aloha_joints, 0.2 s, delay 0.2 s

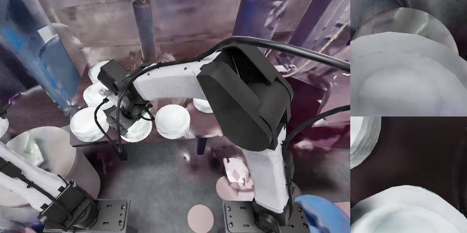R joints 54 117 84 -32 0 -1, 277 159 41, 24 33 -91, 82 -58 1, 85. L joints 57 113 81 -39 0 -1, 241 602 48, 18 27 -95, 84 -54 0, 87. Camera -82 -9 561, 58 2 -81, 2 -100 -2
[0.993, 1.974, 1.420, -0.679, -0.002, -0.015, 0.93, 0.950, 2.045, 1.464, -0.564, -0.002, -0.009, 0.91]

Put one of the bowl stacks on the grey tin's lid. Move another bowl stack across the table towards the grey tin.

[1.017, 1.943, 1.195, -0.489, -0.012, -0.023, 0.81, 0.951, 2.053, 1.448, -0.545, -0.004, -0.008, 1.00]
